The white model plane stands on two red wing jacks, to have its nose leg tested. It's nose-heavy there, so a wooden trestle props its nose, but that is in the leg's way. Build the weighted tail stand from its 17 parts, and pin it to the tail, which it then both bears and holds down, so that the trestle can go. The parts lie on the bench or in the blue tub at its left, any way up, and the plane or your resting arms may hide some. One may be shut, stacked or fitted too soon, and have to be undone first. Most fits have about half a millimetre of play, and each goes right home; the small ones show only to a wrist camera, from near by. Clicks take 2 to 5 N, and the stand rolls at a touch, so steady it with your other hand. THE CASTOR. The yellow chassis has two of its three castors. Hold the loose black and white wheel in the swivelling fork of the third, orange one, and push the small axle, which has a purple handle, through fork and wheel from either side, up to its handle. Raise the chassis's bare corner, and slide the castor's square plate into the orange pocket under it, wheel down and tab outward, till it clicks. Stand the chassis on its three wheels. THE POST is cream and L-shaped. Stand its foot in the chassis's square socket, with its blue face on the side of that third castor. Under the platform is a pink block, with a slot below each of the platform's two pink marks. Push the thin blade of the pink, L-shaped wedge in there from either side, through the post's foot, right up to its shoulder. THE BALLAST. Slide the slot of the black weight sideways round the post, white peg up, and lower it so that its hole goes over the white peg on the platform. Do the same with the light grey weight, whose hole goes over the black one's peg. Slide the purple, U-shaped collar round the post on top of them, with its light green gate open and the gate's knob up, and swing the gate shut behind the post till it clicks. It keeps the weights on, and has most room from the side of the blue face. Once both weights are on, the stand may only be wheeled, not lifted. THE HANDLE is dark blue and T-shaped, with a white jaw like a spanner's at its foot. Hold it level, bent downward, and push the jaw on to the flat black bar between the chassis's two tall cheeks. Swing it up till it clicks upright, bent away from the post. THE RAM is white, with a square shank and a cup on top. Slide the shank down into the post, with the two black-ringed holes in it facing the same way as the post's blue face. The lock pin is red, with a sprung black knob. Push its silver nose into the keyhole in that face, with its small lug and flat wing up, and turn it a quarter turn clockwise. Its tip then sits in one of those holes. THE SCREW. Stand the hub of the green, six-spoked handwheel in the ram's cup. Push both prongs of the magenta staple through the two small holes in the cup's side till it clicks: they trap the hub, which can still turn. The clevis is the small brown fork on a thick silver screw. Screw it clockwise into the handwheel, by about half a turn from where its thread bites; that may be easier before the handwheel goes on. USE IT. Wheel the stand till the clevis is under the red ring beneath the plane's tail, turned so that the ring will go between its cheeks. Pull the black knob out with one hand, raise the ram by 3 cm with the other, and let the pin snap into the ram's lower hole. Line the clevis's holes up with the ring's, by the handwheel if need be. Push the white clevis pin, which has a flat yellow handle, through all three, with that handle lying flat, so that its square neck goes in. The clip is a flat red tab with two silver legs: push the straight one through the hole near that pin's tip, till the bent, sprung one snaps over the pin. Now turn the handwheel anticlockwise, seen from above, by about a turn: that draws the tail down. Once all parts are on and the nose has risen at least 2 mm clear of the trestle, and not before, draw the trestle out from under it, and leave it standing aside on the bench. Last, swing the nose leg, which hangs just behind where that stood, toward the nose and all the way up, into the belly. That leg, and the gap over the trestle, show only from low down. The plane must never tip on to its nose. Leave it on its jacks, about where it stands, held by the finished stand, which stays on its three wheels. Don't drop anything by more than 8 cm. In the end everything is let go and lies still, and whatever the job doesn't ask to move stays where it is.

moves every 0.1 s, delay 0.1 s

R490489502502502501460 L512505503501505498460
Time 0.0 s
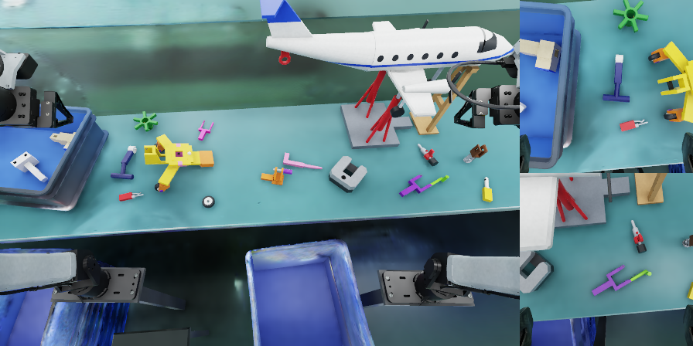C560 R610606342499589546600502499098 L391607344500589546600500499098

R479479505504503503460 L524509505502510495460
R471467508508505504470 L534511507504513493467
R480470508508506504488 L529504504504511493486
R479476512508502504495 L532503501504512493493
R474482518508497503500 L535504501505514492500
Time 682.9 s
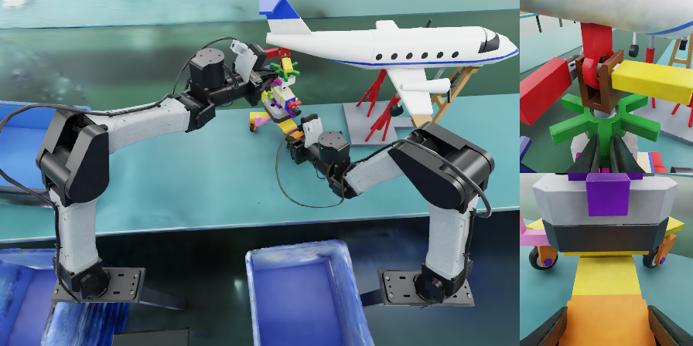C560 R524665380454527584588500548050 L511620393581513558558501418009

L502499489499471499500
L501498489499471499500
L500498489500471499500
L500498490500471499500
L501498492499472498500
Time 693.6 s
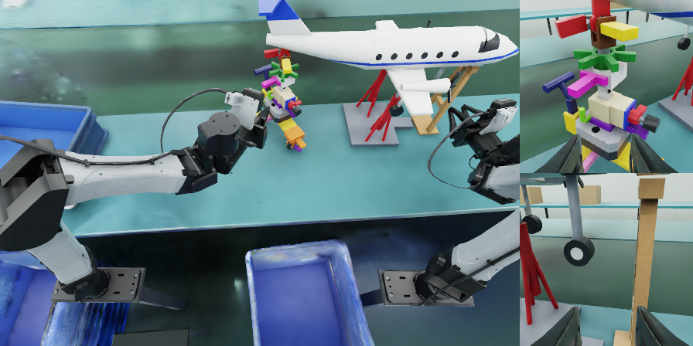C560 R633638380477498597597500523037 L502622367544512589590500456032

R521494504503506502500
R521493504503507502500
R521493504503507502500
R519494504502506501500
R517495503502505501500
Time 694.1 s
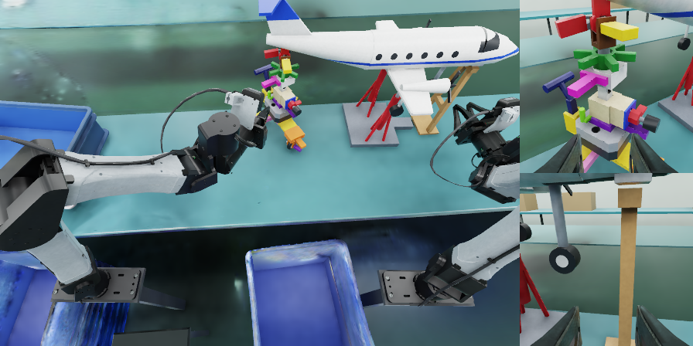C560 R636637381480495598598500520037 L502622367544512589590500456032

R515496502501505501500
R514497501501504501500
R514496501501504501500
R513497501501504501500
R510497501501504501500
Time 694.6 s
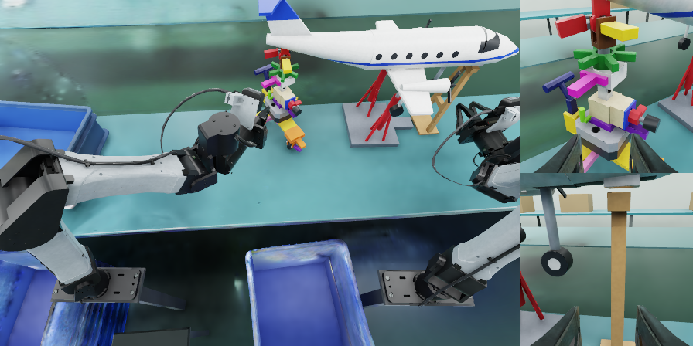C560 R638636381481494598598500519037 L502622367544512589590500456032

R506499501
R504499501
R502499501
hold
hold
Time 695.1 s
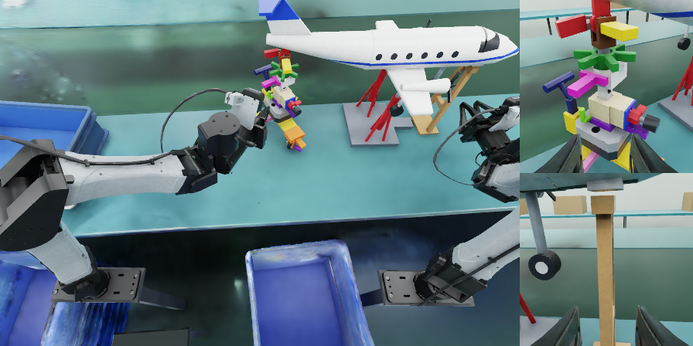C560 R640636381484494599599501516037 L502622367544512589590500456032

hold
hold
L502498506501509500468
L504495512501517499468
L503493520502524498490
L504489522504529498500
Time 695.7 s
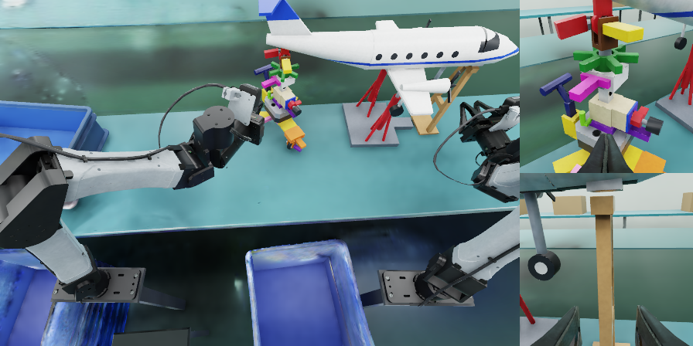C560 R640636381485494599599501516037 L500622371550513586586499450000

L506488521505532498500
L509486520505534498500
L512487520506534497500
L513497520505533499500
L512505519503532500500
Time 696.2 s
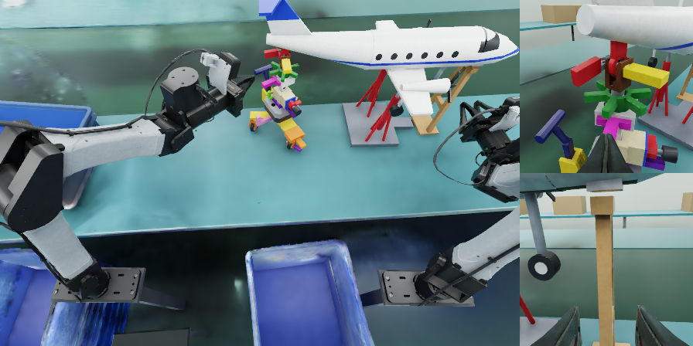C560 R640636381485494599599501516037 L496614384574505567567498426000

L509505519503532500500
L507504519503530500500
L505505518502527501500
L506509512501522501500
L508509509502517501500
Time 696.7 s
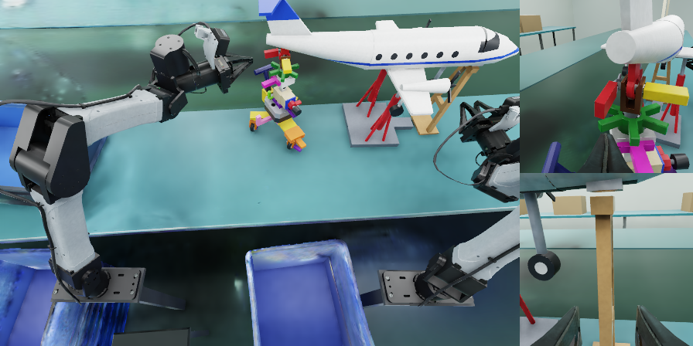C560 R640636381485494599599501516037 L495611396591501541541499409000

L509510509501513501500
L509511511501510501500
L506513511500507501500
L507515508500505501500
L509516505499504501500
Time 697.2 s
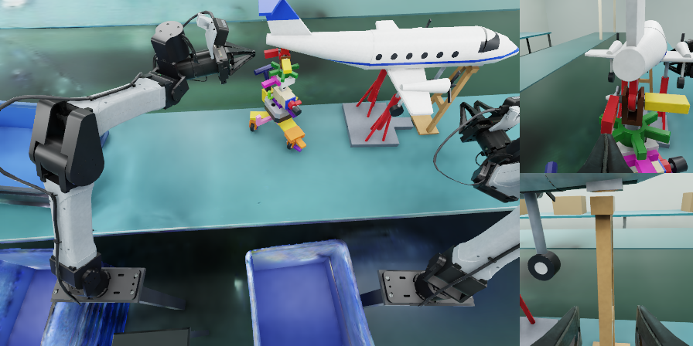C560 R640636381485493599599501516037 L497609398596499529529501404000

L512516504499503501500
L514516504
L514517504
L512517504
L512517503
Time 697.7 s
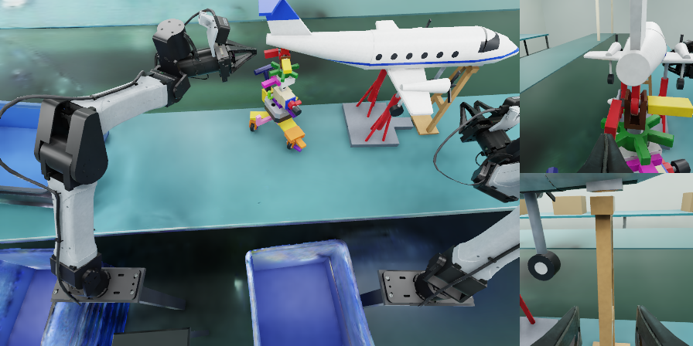C560 R640636381485493599599501516037 L498608399596499528528501404000

L510517504
L509517504
L509518504
L509518504
L507516503
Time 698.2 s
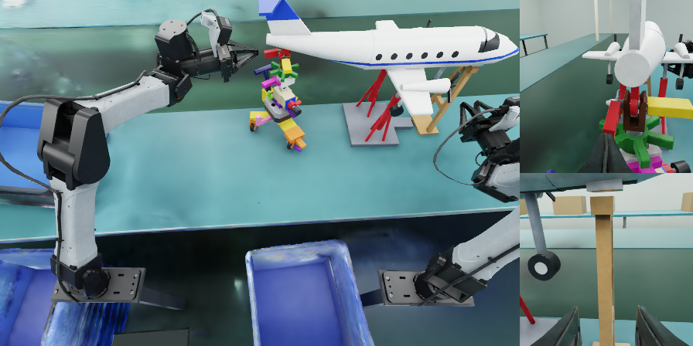C560 R640636381485493599599501516037 L499610400596499527527501404000

L504509502
hold
L500497500
hold
hold
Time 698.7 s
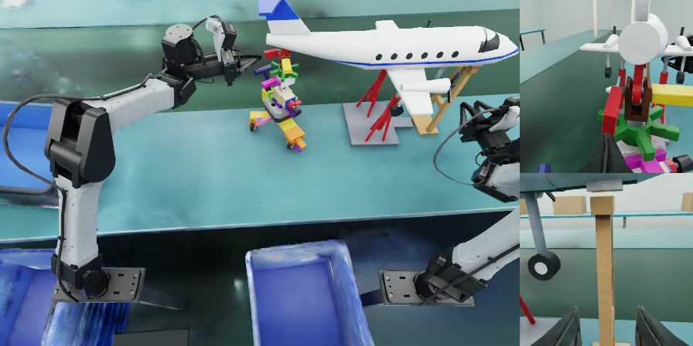C560 R640636381485493599599501516037 L500613400596500527527500404000

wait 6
L502499500
L505499500
L506498500
L507499501
L506502502
L504504503
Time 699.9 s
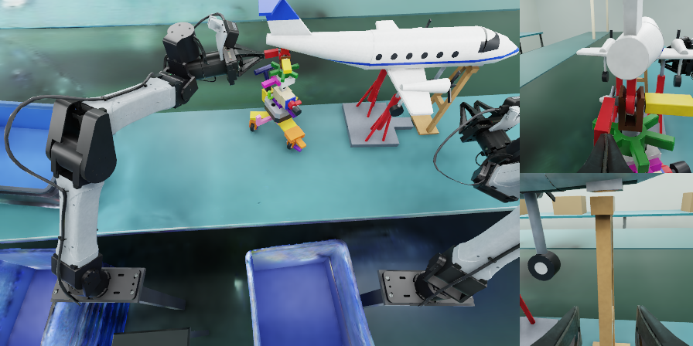C560 R640636381485493599599501516037 L502611399597499525525501403000

L503505504
L504505504
L504505504
L505505504
L504505503
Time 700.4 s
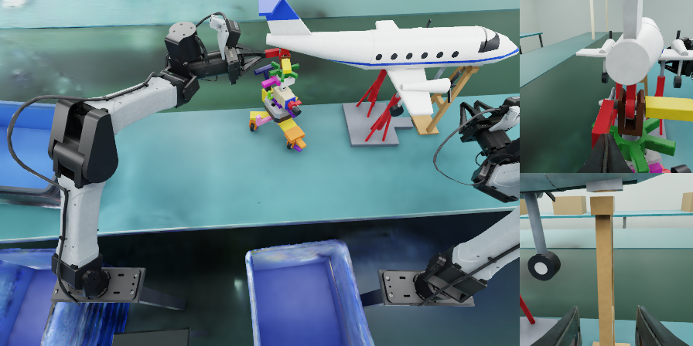C560 R640636381485493599599501516037 L503611399597499525525501403000

L504505503
L503506502
L503506502
L499506502
L496507503
L493507503
L492507503
L489507503
L487508502
L486508501
L486506501
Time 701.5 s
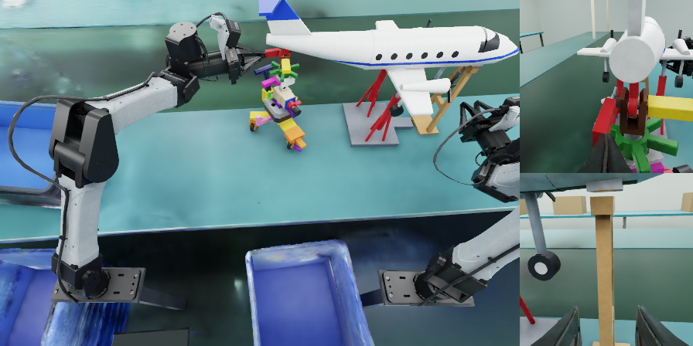C560 R640636381485493599599501516037 L503612400597500526526501403000

L488502500
L490499499
L491498498
L491498498
L491498498
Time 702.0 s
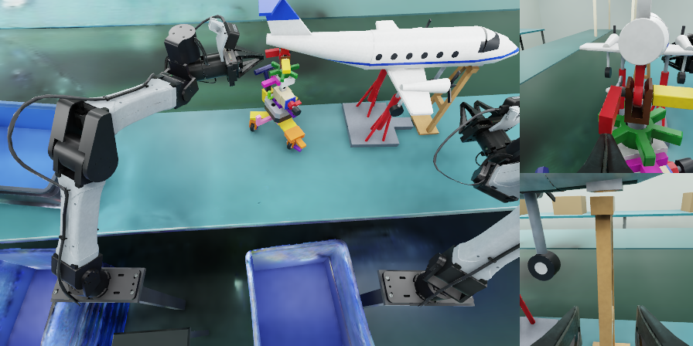C560 R640636381485493599599501516037 L502614400596501527527500404000

L492495498
L494491498
L497489497
L499488497
L500492498
